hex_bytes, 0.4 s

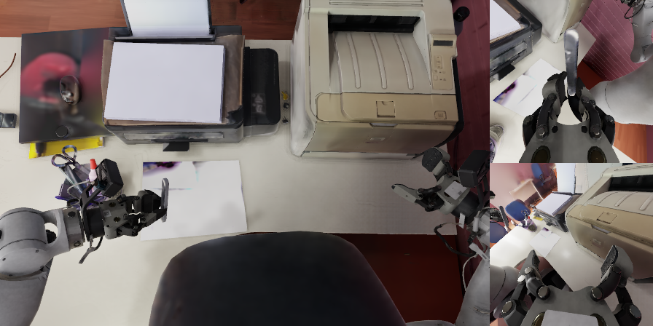R 337 697 153, -70 27 66, 72 29 63, 121. L -180 725 70, 86 43 28, 47 -46 -75, 15. Camera 1017, 0 97 23, 100 0 0

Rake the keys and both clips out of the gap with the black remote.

9F5570C3BBEB9AE886000800800800800800800FFF
